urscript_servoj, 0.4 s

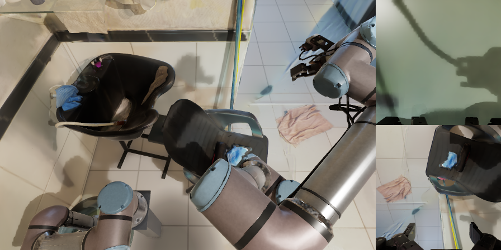R joints 45 -125 111 -93 -71 -41, 373 -368 1119, 45 2 -90, 1 100 2, 88. L joints 181 29 72 -192 -106 88, -68 704 37, 28 1 -96, -7 100 0, 53. Camera -189 37 1689, 54 2 -84, 1 -100 -2
servoj([0.7836, -2.1899, 1.9302, -1.6299, -1.2403, -0.7108]) # right
rq_move(0) # right
servoj([3.1618, 0.4988, 1.2633, -3.3467, -1.8414, 1.5328]) # left
rq_move(100) # left

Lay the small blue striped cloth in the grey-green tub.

servoj([3.1467, 0.2532, 1.6243, -3.4683, -1.8411, 1.5172]) # left
rq_move(101) # left
